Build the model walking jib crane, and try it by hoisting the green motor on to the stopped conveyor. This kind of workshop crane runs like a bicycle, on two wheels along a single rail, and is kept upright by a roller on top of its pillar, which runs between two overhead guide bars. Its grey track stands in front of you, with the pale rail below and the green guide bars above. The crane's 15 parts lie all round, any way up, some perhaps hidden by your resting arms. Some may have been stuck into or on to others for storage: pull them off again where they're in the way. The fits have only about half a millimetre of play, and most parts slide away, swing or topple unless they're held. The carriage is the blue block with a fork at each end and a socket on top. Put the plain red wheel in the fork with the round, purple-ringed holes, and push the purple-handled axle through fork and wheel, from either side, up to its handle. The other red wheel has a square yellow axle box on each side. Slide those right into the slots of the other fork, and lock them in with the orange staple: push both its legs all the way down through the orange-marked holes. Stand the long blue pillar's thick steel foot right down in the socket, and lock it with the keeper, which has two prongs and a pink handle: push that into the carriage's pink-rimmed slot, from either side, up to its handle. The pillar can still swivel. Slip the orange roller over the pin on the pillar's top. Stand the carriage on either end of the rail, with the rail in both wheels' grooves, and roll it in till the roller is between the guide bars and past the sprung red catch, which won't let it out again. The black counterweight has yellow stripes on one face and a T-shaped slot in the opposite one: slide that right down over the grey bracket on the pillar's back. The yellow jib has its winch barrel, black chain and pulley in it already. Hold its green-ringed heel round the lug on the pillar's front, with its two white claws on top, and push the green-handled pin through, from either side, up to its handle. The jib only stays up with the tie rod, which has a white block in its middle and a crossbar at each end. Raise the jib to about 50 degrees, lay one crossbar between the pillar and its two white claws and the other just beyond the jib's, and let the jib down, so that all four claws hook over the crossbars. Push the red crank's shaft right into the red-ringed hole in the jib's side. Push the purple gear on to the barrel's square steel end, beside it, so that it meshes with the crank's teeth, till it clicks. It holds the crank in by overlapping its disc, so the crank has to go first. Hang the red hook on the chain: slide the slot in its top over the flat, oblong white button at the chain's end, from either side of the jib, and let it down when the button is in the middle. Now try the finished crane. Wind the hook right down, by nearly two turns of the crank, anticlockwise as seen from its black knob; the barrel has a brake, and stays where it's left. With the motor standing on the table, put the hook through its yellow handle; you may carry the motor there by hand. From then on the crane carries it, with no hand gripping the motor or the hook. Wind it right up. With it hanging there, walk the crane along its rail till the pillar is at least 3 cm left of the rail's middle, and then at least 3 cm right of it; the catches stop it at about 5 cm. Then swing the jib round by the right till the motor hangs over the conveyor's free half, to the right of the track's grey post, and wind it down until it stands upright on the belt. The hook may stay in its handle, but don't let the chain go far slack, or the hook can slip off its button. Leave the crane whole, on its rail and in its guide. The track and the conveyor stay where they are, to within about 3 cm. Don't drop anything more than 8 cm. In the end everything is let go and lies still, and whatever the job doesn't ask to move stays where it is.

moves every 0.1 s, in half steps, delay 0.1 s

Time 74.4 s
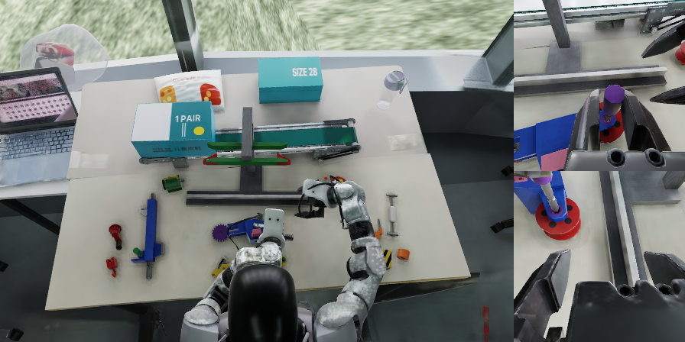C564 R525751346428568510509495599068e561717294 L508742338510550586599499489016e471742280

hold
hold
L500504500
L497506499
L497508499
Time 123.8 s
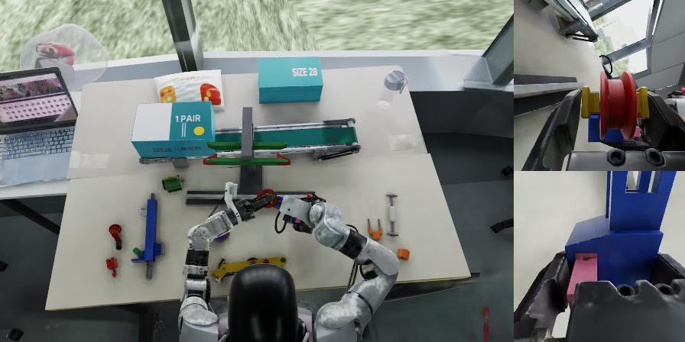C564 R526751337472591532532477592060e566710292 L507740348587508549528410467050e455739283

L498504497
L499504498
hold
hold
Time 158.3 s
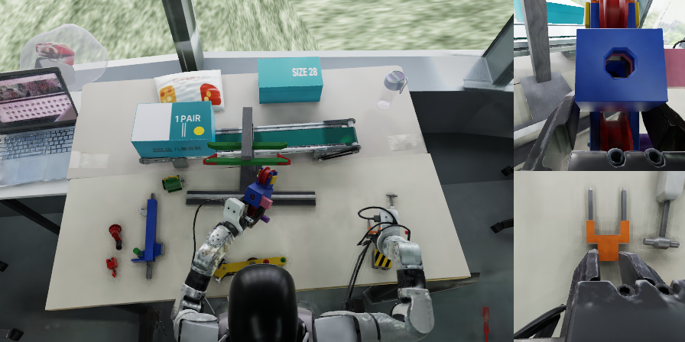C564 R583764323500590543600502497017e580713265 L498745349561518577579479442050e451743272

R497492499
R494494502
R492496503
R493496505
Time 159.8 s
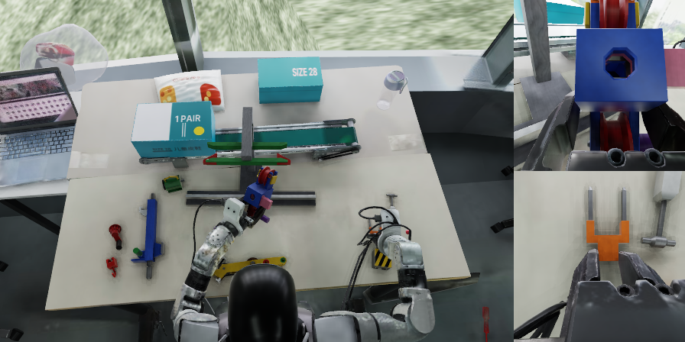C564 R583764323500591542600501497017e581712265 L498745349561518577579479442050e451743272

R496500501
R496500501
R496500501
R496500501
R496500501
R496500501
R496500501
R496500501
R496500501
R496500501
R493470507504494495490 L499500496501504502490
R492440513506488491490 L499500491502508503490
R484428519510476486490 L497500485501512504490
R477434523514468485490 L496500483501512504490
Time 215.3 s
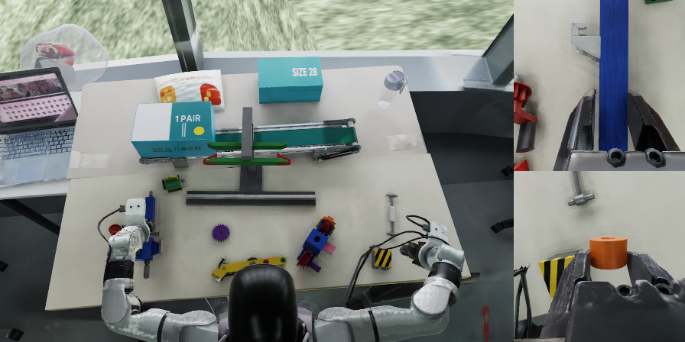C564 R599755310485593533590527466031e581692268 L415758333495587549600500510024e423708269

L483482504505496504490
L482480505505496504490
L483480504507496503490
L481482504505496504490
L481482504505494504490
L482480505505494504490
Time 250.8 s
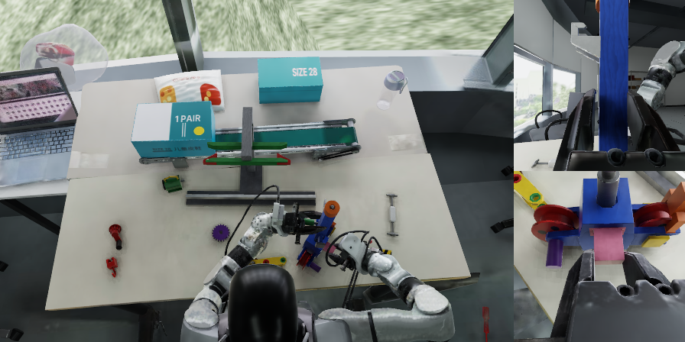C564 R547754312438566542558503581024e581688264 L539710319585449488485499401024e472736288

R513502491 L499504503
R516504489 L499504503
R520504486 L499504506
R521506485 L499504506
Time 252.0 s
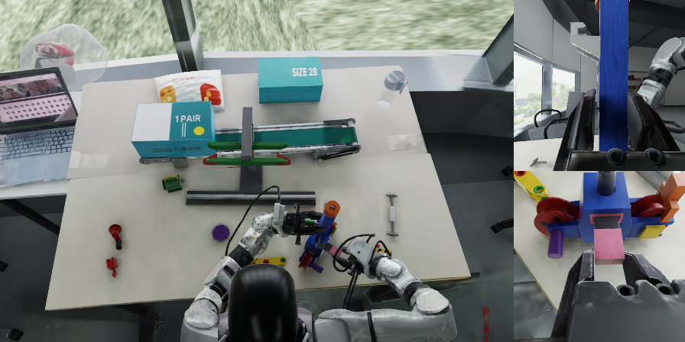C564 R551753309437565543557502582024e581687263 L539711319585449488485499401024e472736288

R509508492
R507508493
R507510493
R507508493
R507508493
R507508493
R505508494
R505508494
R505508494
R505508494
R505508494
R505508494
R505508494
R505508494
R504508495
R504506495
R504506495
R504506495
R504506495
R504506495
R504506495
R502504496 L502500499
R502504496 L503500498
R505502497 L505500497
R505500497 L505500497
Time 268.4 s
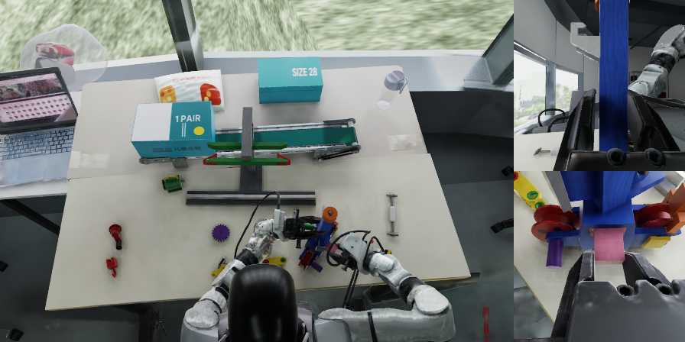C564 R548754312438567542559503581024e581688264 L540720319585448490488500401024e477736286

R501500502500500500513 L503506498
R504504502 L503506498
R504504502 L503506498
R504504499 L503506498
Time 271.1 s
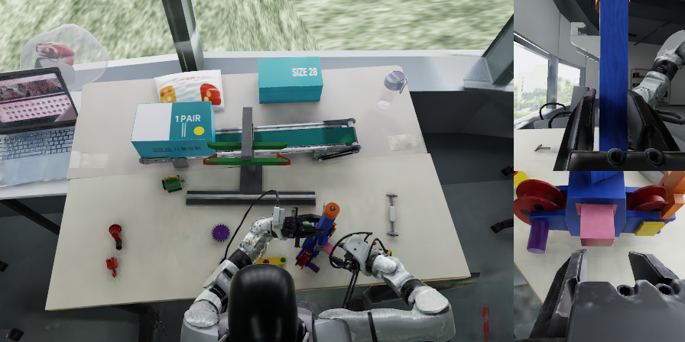C564 R550755311438566543559503581039e581688264 L538716320588452495492495400024e470738285

R498508497500504507500 L438426502509474489490
R480506506501506512500 L427430507510468486490
R477506509500506510500 L432442508508472487490
R474502515501508509500 L430442507511470488490
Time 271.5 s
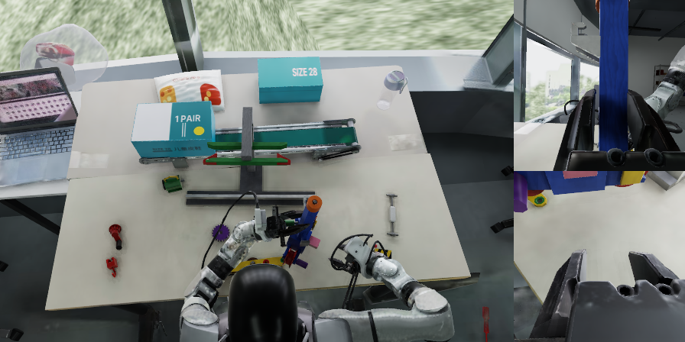C564 R549757311436563544560505580039e581691264 L526711322588454512511495401024e458741281

R466498521502508510500 L421442509511468488490
R469494522502506510500 L428448509511470488490
R467494523501506509500 L426446510511468488490
R462494526502508510500 L419444510512464489490
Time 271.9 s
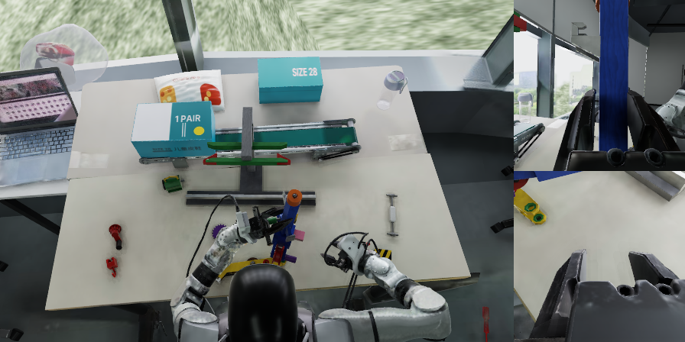C564 R544757314435559547562506578039e582693265 L517709324585454525526496404024e451741276

R468496520501506509500 L432452511512470489490
R466494521501506509500 L434450510512470489490e484502477
R462494526502508510500 L426450510513464491490
R451492531505508514500 L413452514514454493490
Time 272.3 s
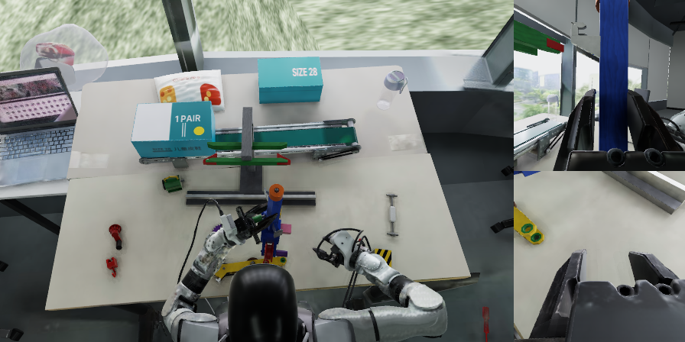C564 R538756318434556550565508576039e582697267 L506706327579454540543495410024e446741271

R451492531505510514500 L413452514515454494490
R451490531504510512500 L416452512515454494490
R451490531502508513500 L418452511515454494490
R450492533502508513500 L420454511517452493490
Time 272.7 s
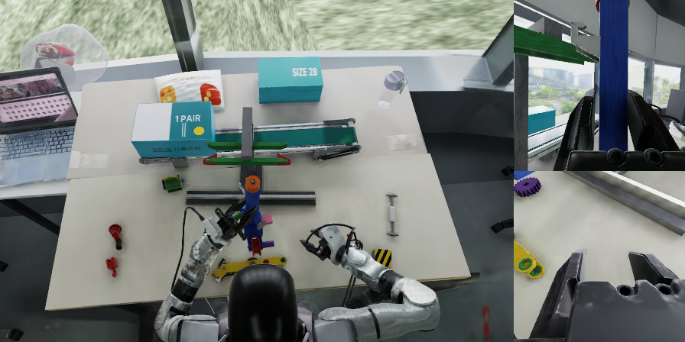C564 R530756323433549555568512572039e581703270 L493705332567455560565496424024e442741265

R452492533505508514500 L423456512518452495490
R455492534505510514500 L426458510517452496490
R455490536506510513500 L428460509517454496490
R453488537505510511500 L432462508516454499490
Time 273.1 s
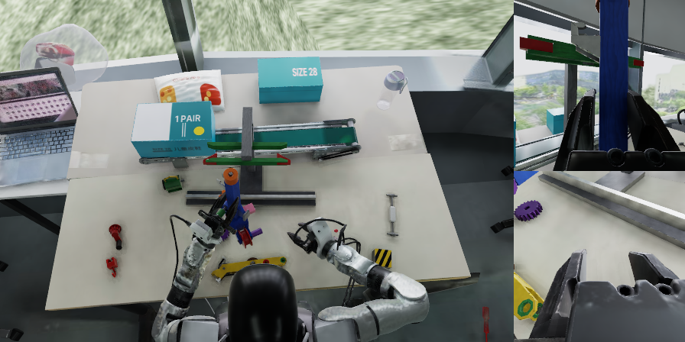C564 R521756329432543559571516569039e578710275 L481704336548455575584497445024e441741262

R455488536505508511500 L434464510516454499490
R453488535505508514500 L440466508516454499490
R453488535505508514500 L442468508515454497490
R453486535505508514500 L447470508514454500490
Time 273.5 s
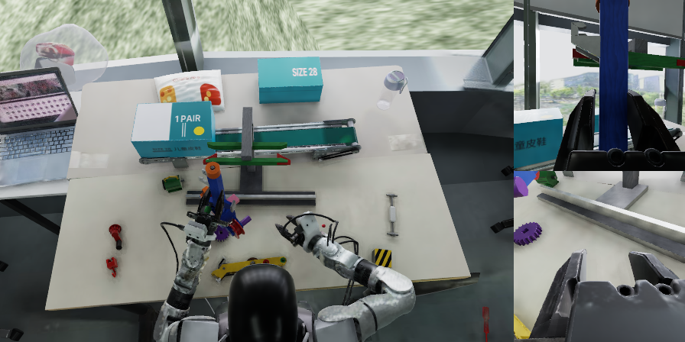C564 R512755335432537564573520566039e574716279 L471703340527455585595498469024e442742261

R455486536506508513500 L450470508514454500490
R453486537506510513500 L455470509516454501490
R453484537506510513500 L459476511513454501490
R453482537507508514500 L466484511511454502490
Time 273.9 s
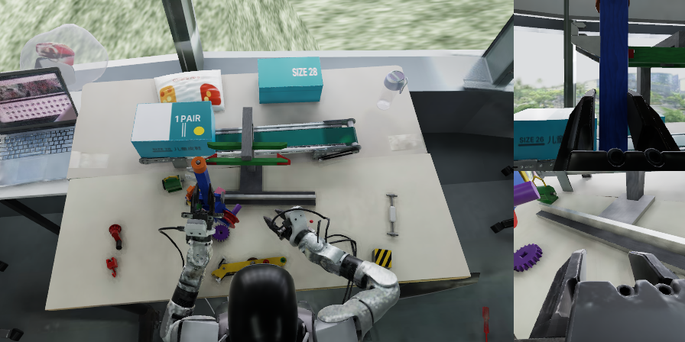C564 R503755341434530569575525561039e567723284 L462704344500454589600500500024e446744263

R453482537507508514500e455532516 L471484511511454502490
R453480537509508513500 L476486512512456504490
R456480538509508513500 L477488513512456504490
R461484535507508510500 L480494521512456504490
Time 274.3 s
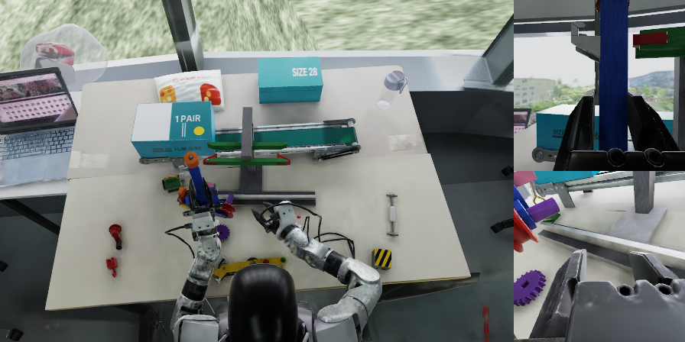C564 R495755346435525572576530558039e560728286 L458706347479454586597501524024e451745267

R464480529508506509500 L485494525512460504490
R473480521507504507500 L491490518512472504490
R481482515506502505500 L497486514512486504490
R484482511506500505500 L502484510514494503490
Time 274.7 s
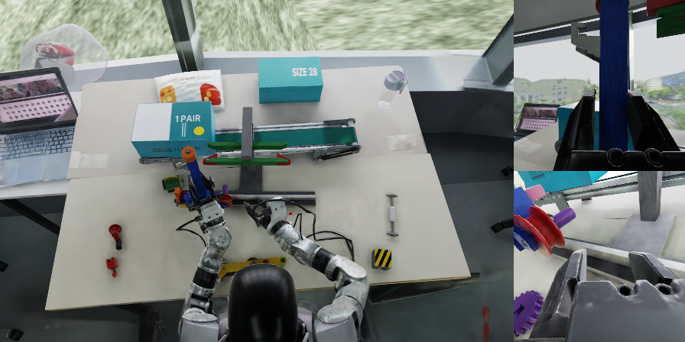C564 R490755350438521575577532555039e553730288 L455709353462455580590503544024e457745273

R483480507506498505500 L507480510514498503490
R482480505506498505500 L508476509516498501490
R483478504506498505500 L507474507516500501490
R483478504506498505500 L507474507514500500490
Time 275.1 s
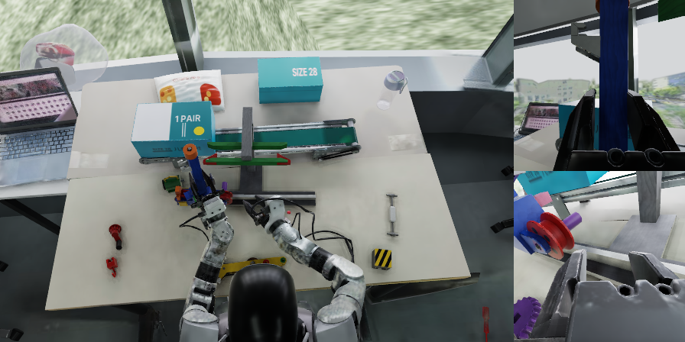C564 R490755351439520576578532554039e551731289 L455712356459454579588504547024e458744276

R483478504506498505500 L506474505513500501490
R481480504506496505500 L507472503513500501490
R484480501507496503500 L506468498516502501490
R486480500507496503500 L507466495516502501490
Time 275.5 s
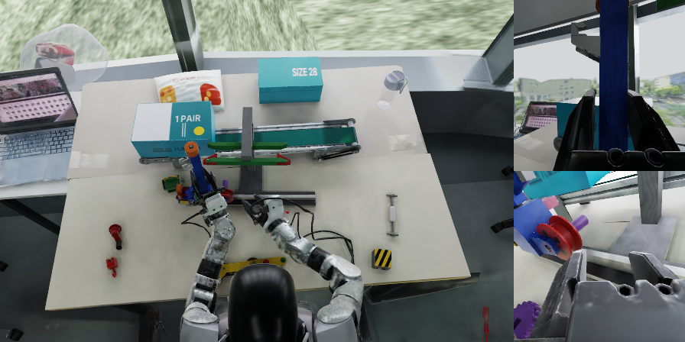C564 R489755352439519577578533554039e550731289 L455713358459455579588504548024e459743278

R487478499507496503500 L505466494516502501490
R487478499505496504500 L505466494513502501490
R487480499505496504500 L505464494513502501490
R487480499505496504500 L505466494513502501490
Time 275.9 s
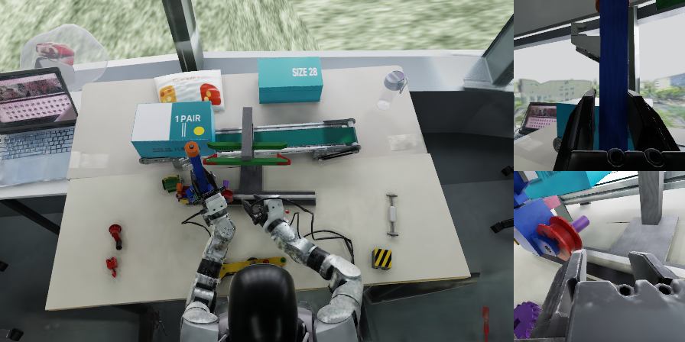C564 R489755352439519577578533554039e550731289 L455713358458454579587504548024e459743278

R488480501505496504500 L505464494514504500490
R487480499505496504500 L507464493514504500490
R487480499505496504500 L507464493514504500490
R487480499505496504500 L505466494514502500490
R487480499505496504500 L505466494514502500490
R487480499505496504500 L505466494514502500490
R490484500 L504466492513502501490
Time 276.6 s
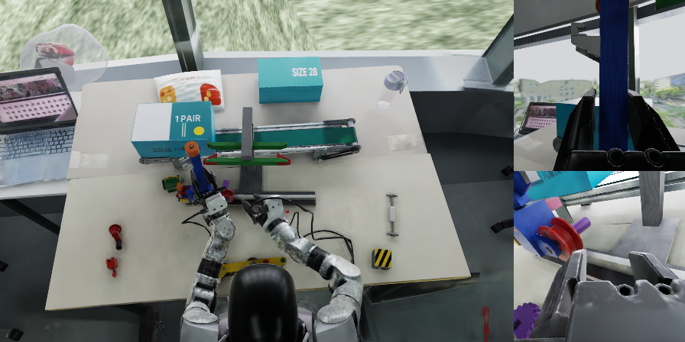C564 R488754352438518577577533554039e550731289 L455713358458454578587504548024e459743278

R493488500 L505464494513504501490
R496494501 L505464494513504501490
R497496499 L504466492514502500490
R497496499 L504466492514502500490
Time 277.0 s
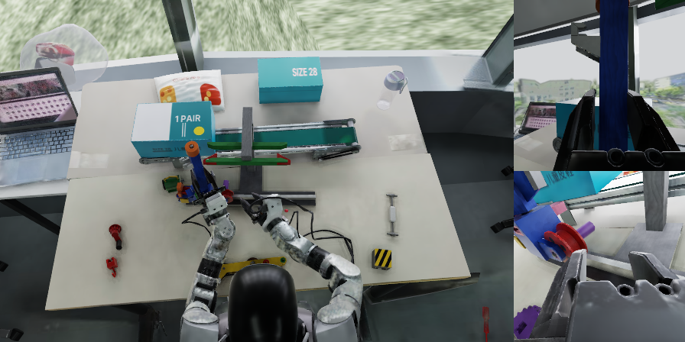C564 R487753352437517576576533556039e550731290 L455713358459454579587504548024e459743278

R497496499 L504466492514502500490
R497496499 L504466492514502500490
R497496499 L504466492514502500490
L504466492513502501490
L504466492513502501490
L505466494513504501490
L504464492514504500490
L504466492514502500490
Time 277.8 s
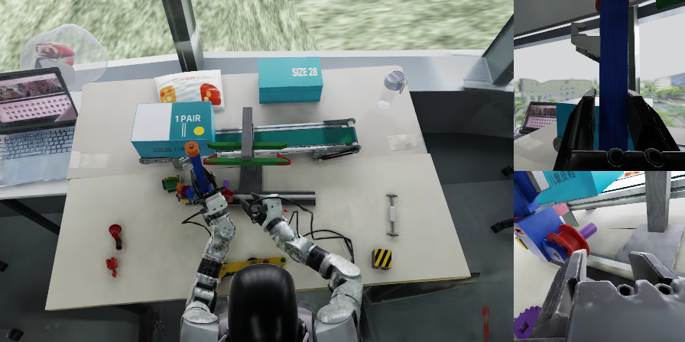C564 R487752352437516576576533556039e550731290 L455713358458454579587504549024e459743278

L504466492514502500490
L504466492514502500490
L504466492513502501490
L504466492513502501490
L504466492514504500490
L504464492516504501490
L504464492516504501490
L504468492513502501490
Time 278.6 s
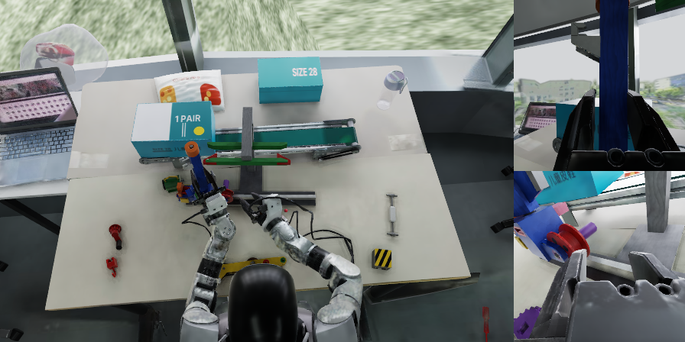C564 R487752352437516576576533556039e550731290 L455713358458454578588503548024e459743278

L504466492513502501490
L504466492513502501490
L504466492513502501490
L504466492514502500490
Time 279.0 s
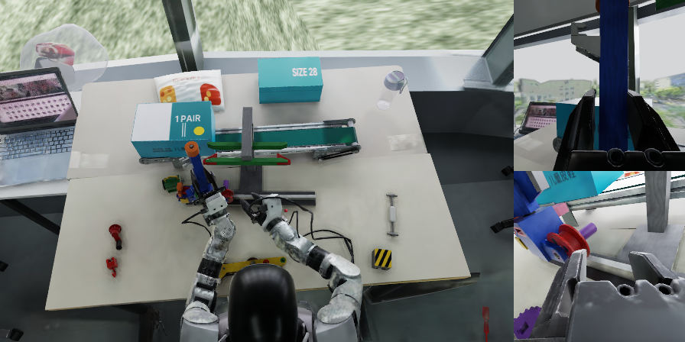C564 R487752352437516576576533556039e550731290 L455713358458454579587504548024e459743278

L504466492514502500490
L504466492514504500490
L504466492513504501490
L504462492516502501490
L503460491517500500490
L503460491520498501490
L505458489522496500490
L506460488523496498490
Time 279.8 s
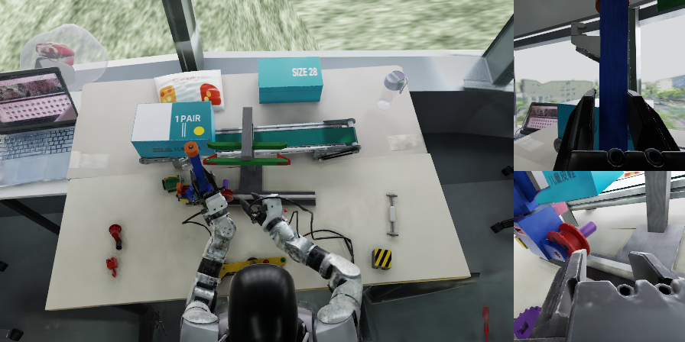C564 R487752352437516576576533556039e550731290 L455713358457453577587503550024e460743279

L506462488524496500490
L505462489522498500490
L506464491518500502490
L509464492516502501490
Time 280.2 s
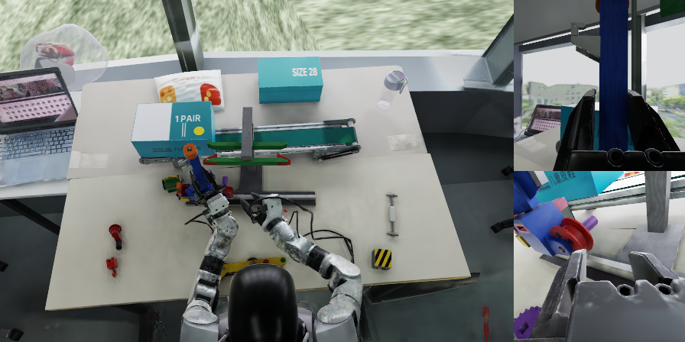C564 R487752352437516576576533556039e550731290 L455712357454450573585500553024e461742280

L507464493516502501490
L507462493514504500490
L507462493514504500490
L507464493514504500490
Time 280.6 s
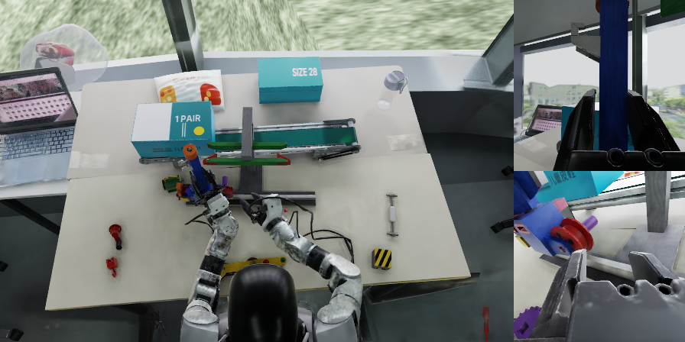C564 R487752352437516576576533556039e550731290 L455712357454449573584500554024e461742280

L507464493514504500490
L507466493514504500490
L507466493514504500490
L509468492514504500490
L510472493514504500490
L511476495514506500490
L511478495514506500490
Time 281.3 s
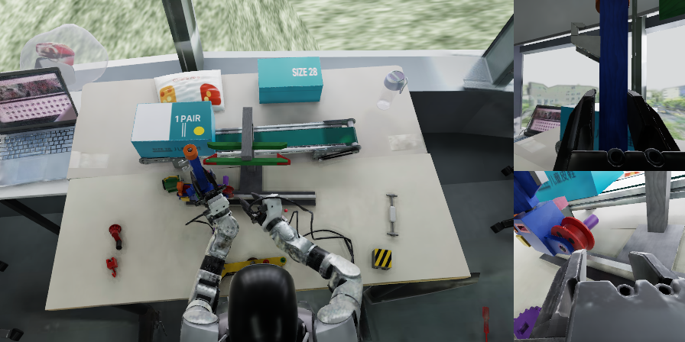C564 R487752352437516576576533556039e550731290 L455713357454449573585499553024e461742280

L510474493514504500490
L508474494514504500490
L508476494516504501490
L508476494516504501490
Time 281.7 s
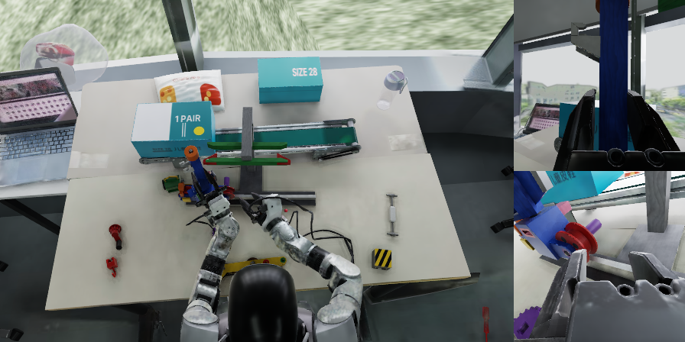C564 R487752352437516576576533556039e550731290 L455715357454449573585499553024e461742280

L508474494516504501490
L508474494513504501490
L509478496513504501490
L509480496513502501490
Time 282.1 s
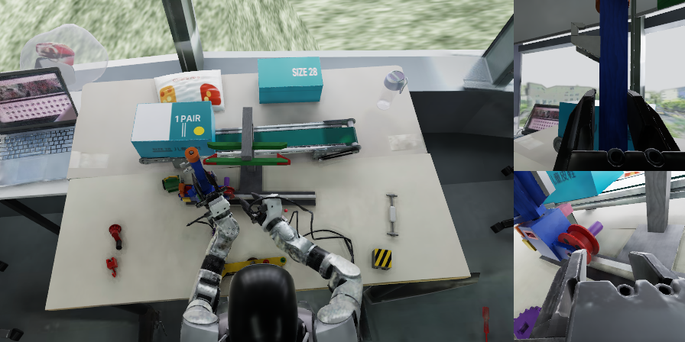C564 R487752352437516576576533556039e550731290 L455715357454448572585498552024e461742280

L500500500500500500490
L500500500500500500490
hold
L499496498
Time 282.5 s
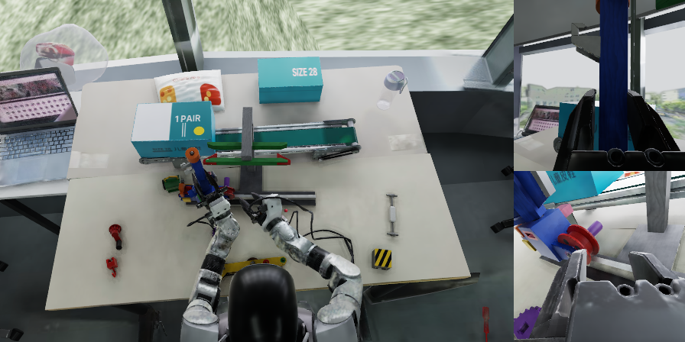C564 R487752352437516576576533556039e550731290 L456715357455447572585498552024e461742280

L500496500
R529500489499502498500 L500496500
R556498478496502498500 L500496500
R547498480 L500496500
